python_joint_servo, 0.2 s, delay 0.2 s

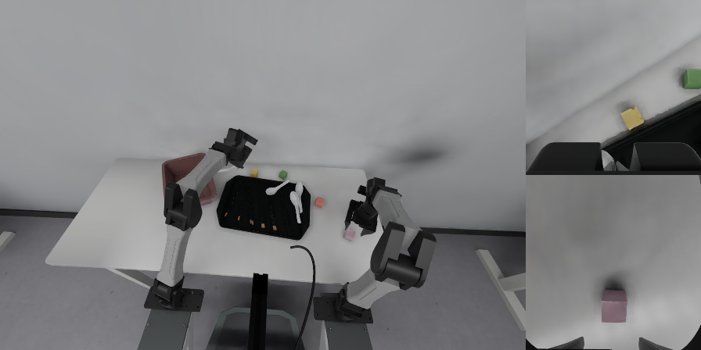R joints -16 97 70 -57 0 5, 271 -376 83, 11 -3 -99, -37 -93 -1, 60. L joints -19 132 125 -42 2 14, 548 117 139, 62 -25 -75, -51 -85 -14, 2. Camera -100 -10 883, 62 2 -78, 6 -100 2
right.servo_j([-0.284, 1.698, 1.227, -0.992, 0.005, 0.094])
right.gripper.move(0.060)
left.servo_j([-0.329, 2.303, 2.188, -0.726, 0.030, 0.250])
left.gripper.move(0.002)

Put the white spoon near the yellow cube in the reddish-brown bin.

left.servo_j([-0.198, 2.215, 2.128, -0.720, -0.008, 0.135])
left.gripper.move(0.000)
